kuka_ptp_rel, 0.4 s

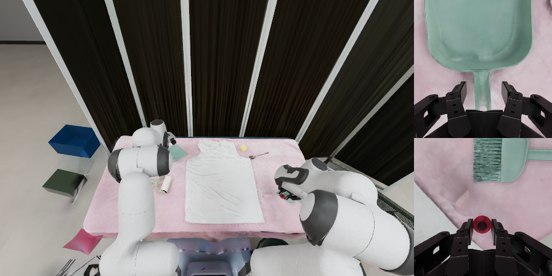R joints 2 -11 -27 -158 6 149 -35, 362 -390 126, 7 13 -99, -64 -76 -14, 26. L joints 4 39 3 -100 -4 139 11, 657 328 38, -1 0 -100, -72 -69 1, 51. Camera -129 33 1085, 69 1 -73, 3 -100 1

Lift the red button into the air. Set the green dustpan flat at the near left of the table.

R: GRIP(0.5)
L: PTP_REL {A1 0.52, A2 -0.24, A3 -0.44, A4 -0.32, A5 -0.17, A6 0.18, A7 0.98}
L: GRIP(50.6)
